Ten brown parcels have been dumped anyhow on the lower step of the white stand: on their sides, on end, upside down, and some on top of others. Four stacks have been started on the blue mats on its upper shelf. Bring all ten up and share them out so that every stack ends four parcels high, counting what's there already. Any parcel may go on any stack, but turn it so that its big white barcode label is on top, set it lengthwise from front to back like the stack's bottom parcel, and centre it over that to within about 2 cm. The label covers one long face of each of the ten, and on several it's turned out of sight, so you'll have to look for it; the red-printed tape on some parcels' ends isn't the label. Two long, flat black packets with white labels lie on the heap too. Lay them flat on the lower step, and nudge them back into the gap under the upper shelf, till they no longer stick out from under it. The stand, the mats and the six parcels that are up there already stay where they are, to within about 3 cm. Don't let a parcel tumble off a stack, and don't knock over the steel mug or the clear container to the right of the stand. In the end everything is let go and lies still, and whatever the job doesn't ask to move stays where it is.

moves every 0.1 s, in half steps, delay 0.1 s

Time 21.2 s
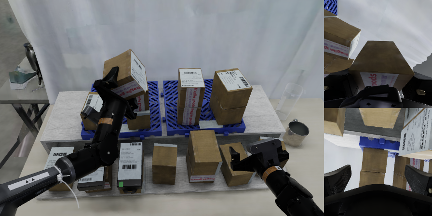C545 R566659362488542590402510483099 L476608383513477596451414486077

R505566496482498504500 L539452518505502466490
R504562495483500507500 L540454516505502466490
R502560497484500508500 L540454516505502466490
R502562497484500508500 L540454516503502465490
R501544496488500506500 L527458507504500474490
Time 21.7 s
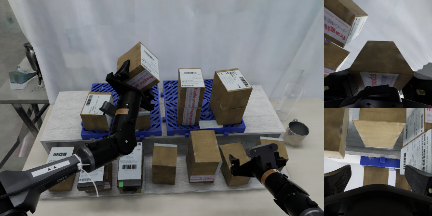C545 R569672362488552584402505483099 L486605388511479597433426491077

R498534496493500507500 L523460506505500479490
R496530495494498505500 L521460505507500480490
R496528495494498505500 L521460505507500480490
R496526495496500505500 L520462502507500480490
R496524495496500505500 L517462500507500483490
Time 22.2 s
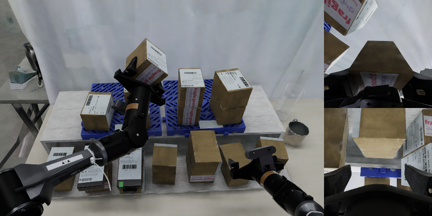C545 R569677362487556582402503483099 L491605391509480598426433494077

R496522495 L516462499507500483490
R496520495496500505500 L514462501508500486490
R496520495496500505500 L514460501508500486490
R496516495496500505500 L510462497508498489490
R496512495 L506462495508498489490
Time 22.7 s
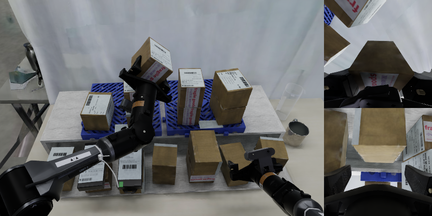C545 R570680362487557581401502483099 L494605392509481598422438495077

R496510495 L500464493509498491490
R494508495 L500464493509498494490
R494508495 L499462492509500494490
R494508495 L499462492509500494490
R494508495 L499468492508500496490
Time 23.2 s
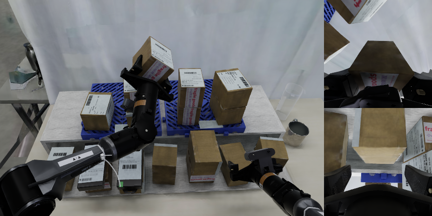C545 R569681362487558581401501483099 L494603392508480598420440494077

R497504498 L499476494507500497490
L499484494
L500488497
L500494497
L500494497
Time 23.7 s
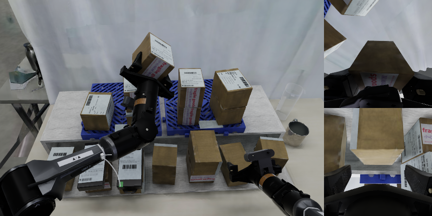C545 R569681362486558580401500483099 L494601392507477597420441492077

L500496497
hold
hold
hold
hold
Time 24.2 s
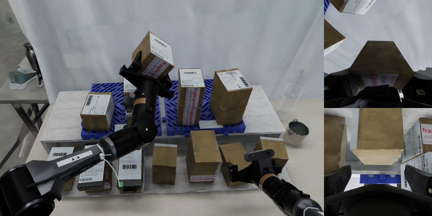C545 R569681362486558580401500483099 L494600391507477597419441492077

hold
R500506500 L520502510497502490490
R500512500 L539502518495502479490
R501516498 L561508529493504468490
R503516500 L573522536490506463490
R503518502 L579532537488508462490
R503518502 L579532537489508460490
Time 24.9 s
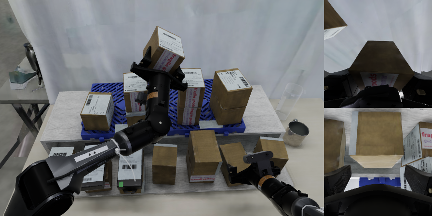C545 R569684362486558580402499483099 L505598396506476597409458495077

R503520502 L579532535492506460490
R503520502 L577532533492506460490
R503520502 L573534533495506459490
R503522502 L569534530496508460490
R502522501 L559546531500508463490
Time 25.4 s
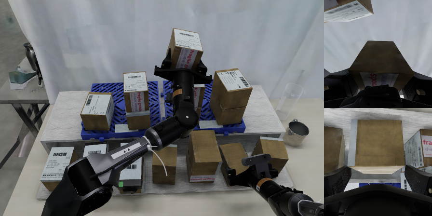C545 R569689362485558580402499483099 L520601402502476597401486499077

R502520501 L549552528499506467490
R502514501 L534546522499504477490
R500510503 L520546517498504489490
R499508502 L511544513498504496490
R500506500 L508542513
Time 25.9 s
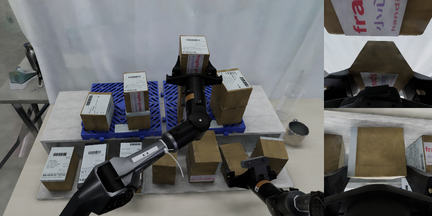C545 R569692362486558580401499483099 L525608405500475597400501501077

R500506500 L505540514
R498504499 L502534514
R498504499 L502534514
R501504498 L502534514
R498504499 L502536514
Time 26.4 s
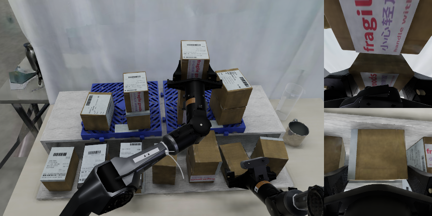C545 R569693362486558580401499483099 L526612405501475597400502502077

R498504499 L501538516
L502534514
L501528513
L500522510
L500520510
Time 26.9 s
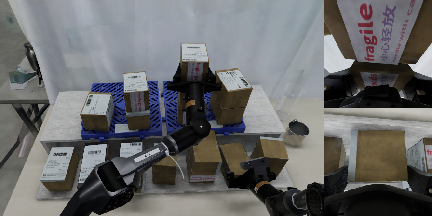C545 R569693363486558580401499484099 L526614406502475597400502502077

L500518510
L500518510
L501516508
L503514507
L503508502
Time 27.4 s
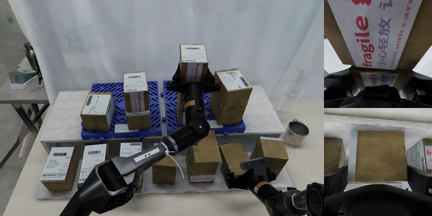C545 R569693362486558580401499483099 L526616407501476597400501501077

L503504500
hold
hold
hold
hold
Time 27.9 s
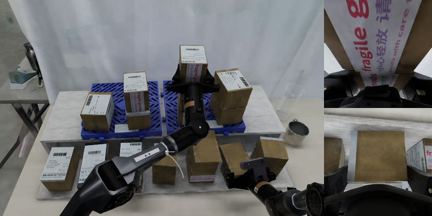C545 R569694362486558580401499483099 L526617407501476597400501501077

L500498500498500499523
L500498500498500499523
L500498500500500500516
L503506502
L503512502
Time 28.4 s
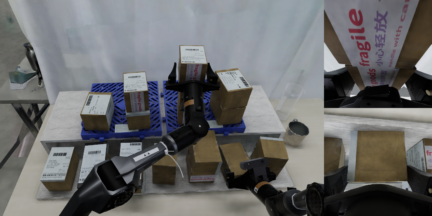C545 R569694362486558580401499483099 L525615407501475597400502501098

L503512502
L504514505
L503512502
L503512502
L503512482496502502500
L501510461
L500508438495506514500
L498496424496510522500
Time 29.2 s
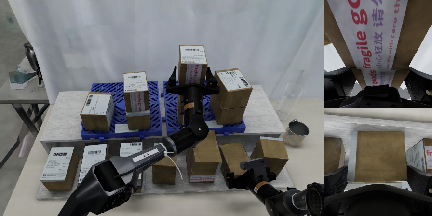C545 R569694362486558580401499483099 L526619404503479598400497503098

L496492430499514532500
L495496442499518536500
L500504453498522540500
L503508458497524542500
L505510462498524543500
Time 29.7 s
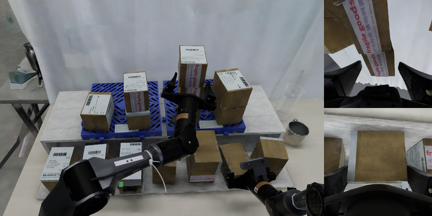C545 R569694362486558580401499483099 L525620392520485597405473516098

L502512467498524543500
L499514470500524544500
L496516472500524544500
L496516472501524543500
L497518470501526543500
